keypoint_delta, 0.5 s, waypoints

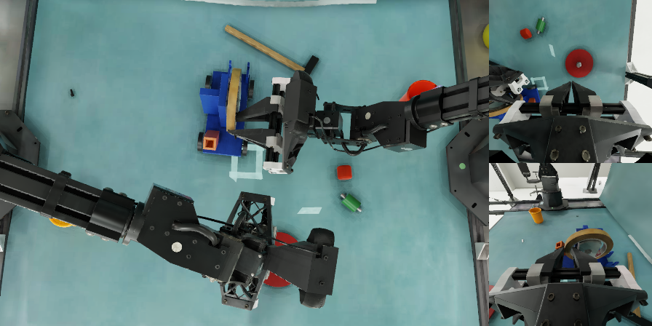R -4 690 210, -93 34 11, 11 -1 99, 16. L 30 669 12, 23 97 7, -17 11 -98, 0. Camera 782, 1 98 21, 100 -1 0

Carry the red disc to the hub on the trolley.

R500499500502501516498501484 L557516486445505440463508528
